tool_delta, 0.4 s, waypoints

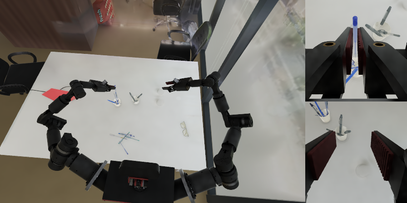R 119 1005 692, -64 67 38, 52 1 86, 47. L -297 1096 731, 46 77 44, 70 0 -72, 6. Camera 1367, 2 88 48, 100 -2 0

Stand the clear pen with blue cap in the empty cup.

R501502499500500500502 L454505557502502500495
